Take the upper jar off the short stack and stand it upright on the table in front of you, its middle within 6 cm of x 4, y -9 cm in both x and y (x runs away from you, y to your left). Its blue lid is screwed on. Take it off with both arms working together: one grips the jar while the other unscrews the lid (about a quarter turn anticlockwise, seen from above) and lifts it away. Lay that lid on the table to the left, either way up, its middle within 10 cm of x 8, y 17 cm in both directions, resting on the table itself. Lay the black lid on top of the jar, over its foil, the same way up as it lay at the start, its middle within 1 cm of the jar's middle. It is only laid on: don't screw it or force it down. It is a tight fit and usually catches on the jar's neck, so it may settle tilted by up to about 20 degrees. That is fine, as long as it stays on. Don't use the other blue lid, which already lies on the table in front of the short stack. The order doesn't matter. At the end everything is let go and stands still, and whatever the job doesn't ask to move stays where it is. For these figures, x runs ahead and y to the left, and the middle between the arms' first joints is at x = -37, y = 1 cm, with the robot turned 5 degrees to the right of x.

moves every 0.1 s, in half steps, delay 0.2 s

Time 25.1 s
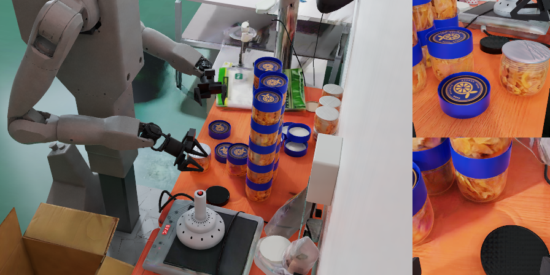C540 R499815590588545484482500402079e343782605 L507812676513514402401500487090e402774766

hold
R499526490500506500511
R500550479500510500511
R501568475501514502506
R504562476500514500500
R509546479499512498500
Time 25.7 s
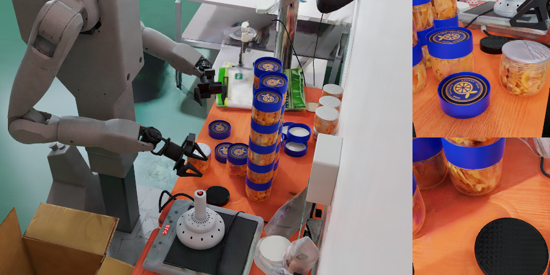C540 R499822588587545481479500402089e344782606 L507812676513514402401500487090e402774766

R506536484500510500500
R504530484500508500500
R505524488499506498500
R506520490
R504516491500504500500
